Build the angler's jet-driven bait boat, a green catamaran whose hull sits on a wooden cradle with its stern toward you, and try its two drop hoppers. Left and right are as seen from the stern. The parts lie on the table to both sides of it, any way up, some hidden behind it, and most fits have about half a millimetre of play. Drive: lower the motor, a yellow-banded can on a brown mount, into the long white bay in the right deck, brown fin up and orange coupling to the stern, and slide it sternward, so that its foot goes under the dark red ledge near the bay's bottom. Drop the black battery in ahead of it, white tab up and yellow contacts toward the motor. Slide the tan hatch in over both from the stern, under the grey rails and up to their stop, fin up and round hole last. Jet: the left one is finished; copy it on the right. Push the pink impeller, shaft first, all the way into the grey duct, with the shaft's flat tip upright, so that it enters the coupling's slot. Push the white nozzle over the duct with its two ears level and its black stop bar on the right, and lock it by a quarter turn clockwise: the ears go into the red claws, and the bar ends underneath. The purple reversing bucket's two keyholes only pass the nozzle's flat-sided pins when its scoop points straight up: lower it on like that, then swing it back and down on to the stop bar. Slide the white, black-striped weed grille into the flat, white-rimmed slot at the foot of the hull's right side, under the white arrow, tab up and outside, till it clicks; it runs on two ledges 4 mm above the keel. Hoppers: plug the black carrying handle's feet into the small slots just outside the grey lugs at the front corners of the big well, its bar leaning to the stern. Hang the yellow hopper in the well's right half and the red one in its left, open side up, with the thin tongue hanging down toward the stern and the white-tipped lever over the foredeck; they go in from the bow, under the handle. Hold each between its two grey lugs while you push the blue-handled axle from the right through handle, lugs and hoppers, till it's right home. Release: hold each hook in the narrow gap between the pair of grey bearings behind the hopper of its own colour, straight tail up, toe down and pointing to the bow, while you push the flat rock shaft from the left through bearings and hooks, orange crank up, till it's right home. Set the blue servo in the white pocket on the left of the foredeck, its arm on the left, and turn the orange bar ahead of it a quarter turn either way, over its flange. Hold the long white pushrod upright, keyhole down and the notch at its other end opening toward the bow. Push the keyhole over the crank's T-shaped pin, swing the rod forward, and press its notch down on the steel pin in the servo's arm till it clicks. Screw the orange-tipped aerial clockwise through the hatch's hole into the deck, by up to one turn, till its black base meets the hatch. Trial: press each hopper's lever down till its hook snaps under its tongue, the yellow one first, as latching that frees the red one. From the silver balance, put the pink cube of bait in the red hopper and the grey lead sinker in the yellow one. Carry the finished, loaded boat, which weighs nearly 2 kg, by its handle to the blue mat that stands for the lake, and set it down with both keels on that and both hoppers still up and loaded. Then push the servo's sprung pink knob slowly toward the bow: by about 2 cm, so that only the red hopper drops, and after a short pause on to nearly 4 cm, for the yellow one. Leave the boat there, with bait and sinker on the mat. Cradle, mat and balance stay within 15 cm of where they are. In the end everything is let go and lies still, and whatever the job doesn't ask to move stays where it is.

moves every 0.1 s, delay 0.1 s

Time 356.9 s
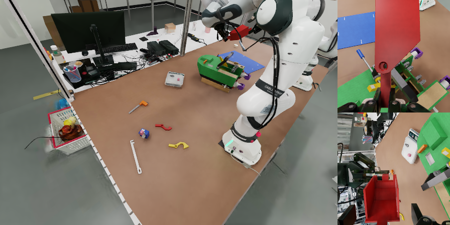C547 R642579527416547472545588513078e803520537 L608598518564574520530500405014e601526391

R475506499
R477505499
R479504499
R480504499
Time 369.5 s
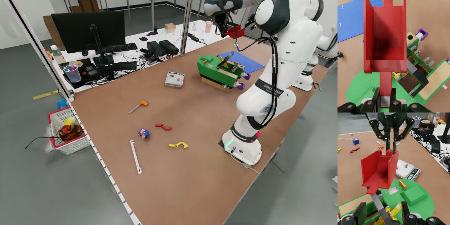C547 R650583542424555466458497591047e810520541 L603593523548586518519510402016e602527393

R515531519504490497460 L490501512504510512490
R513537523504489496468 L488501513504511513490
R510531519504492497478 L491500511503509510490
R508532520504492497489 L491501512503509510490
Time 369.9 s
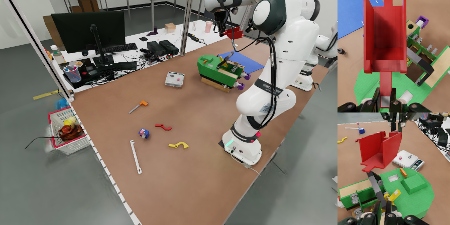C547 R654592549429559462451497587006e809521542 L600593526541590517510514402016e602529396

R506534520504491497500 L490502512503510511490
R505538523504490497500 L489502512503511513490
R502529520503492498500 L492501510502509511490
R500530521503492498500 L493501510502510511490
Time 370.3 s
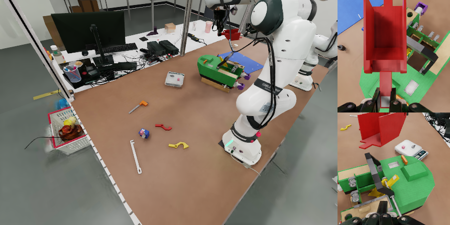C547 R657601554433562459446496584000e805521542 L597593528534593516502517401016e602530399

R498532520503491498500 L492502511502511511490
R498536523503490497500 L490503512502512513490
R496529519502492498500 L492502510502510510490
R495531519502492498500 L493503510501510510490
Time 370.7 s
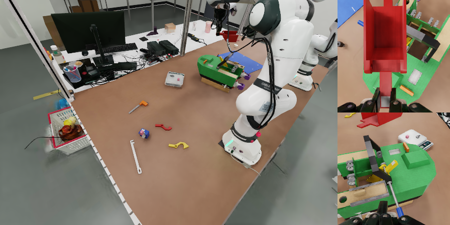C547 R659612562440567456439496579000e797522542 L595594531524596515490518402016e602531402

R494533518502491499500 L492503510501511511490
R494538520501490499500 L491504511501512513490
R493530517501492500500 L494503509501510510490
R491533517501492499500 L494504509500511511490
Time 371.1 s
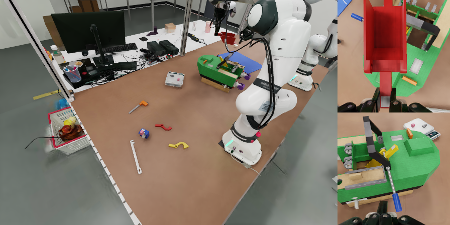C547 R659622567446570454433497574000e787524542 L593595533516598514480517404016e603533404

R490535515501491499500 L493505509500512511490
R489539516500490499500 L492506510500513513490
R489532513500492500500 L494504508500511510490
R487535510500492500500 L495505508499511510490
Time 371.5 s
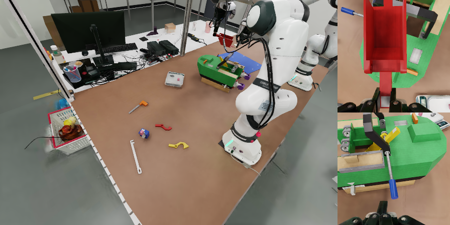C547 R659632572453573451427499568000e777527543 L591597535508599512469514406016e604534407

R484538505500490500500 L494507509499512511490
R482542501500489500500 L493508509499513513490
R484533500500491500500e467522510 L495506508499511510490
R486521500499495501500e479515509 L496511508498513512490
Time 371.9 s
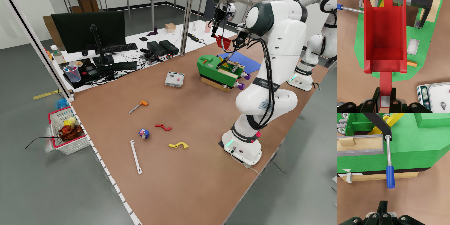C547 R658644574460576449421500562000e767533543 L589600537499599510460509409016e605536409

R489508499498497503500 L495516509498516515490
R492498499498498504500 L496523507497516516490
R494495498498498504500 L500526507498515514490
R495495497498498503500 L501525507499513511490
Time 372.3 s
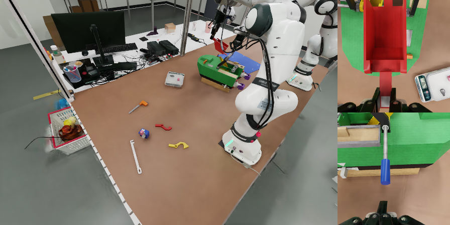C547 R655648575462577448420500560000e762536545 L588605538488599507449499414016e606538412

R497497497498499503500 L500519504500510508490
R498498497 L500515501500508506490
R499500498 L500511500501506504490
L500510499502505503490
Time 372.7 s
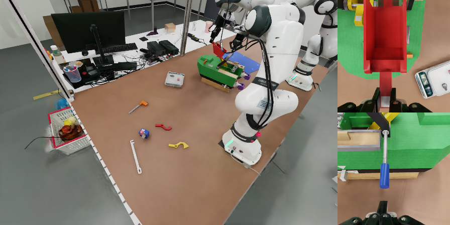C547 R654647574461575446419499559000e762536545 L589611539482598505443494418016e608539414

L501510499502504502490
L501510498502504502490
L502509498502504502490
L502508497502503502490
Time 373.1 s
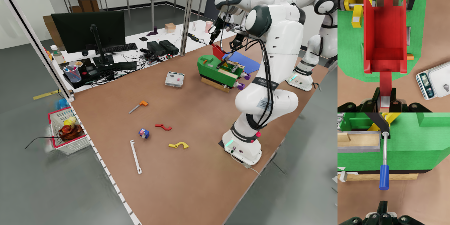C547 R654647574460574446419499559000e762536545 L589614539481598505443494418016e608539414

L502505497502503502490
L501502498502503502490
L500499498502503502490
L500498498502503502490
